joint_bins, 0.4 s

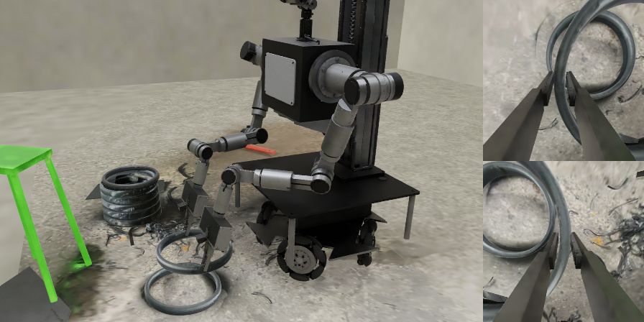R joints 112 -107 -98 -65 -16 74 14, 474 -131 142, 28 1 -96, 1 -100 0, 17. L joints -88 -117 126 -75 34 77 -40, 481 115 144, 29 0 -96, 1 -100 0, 17. Torso joints 102. Base. Camera 842 1341 967, -35 -87 -34, -93 37 0

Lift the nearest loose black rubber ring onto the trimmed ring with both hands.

128 128 128 128 128 128 128 0 128 128 128 128 128 128 128 0 128 138 140 130
